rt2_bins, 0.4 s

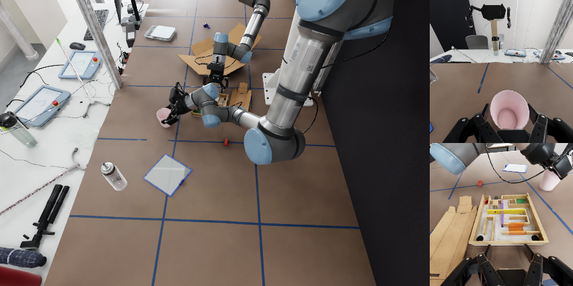R 414 62 13, 11 58 -81, 98 -18 0, 79. L 668 284 64, 82 -1 -58, -1 -100 0, 88. Camera 372 1111 1020, 2 -57 -82, -100 -3 -1

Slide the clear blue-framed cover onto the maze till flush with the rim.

0 128 128 128 128 128 128 23 113 128 139 128 128 128 0
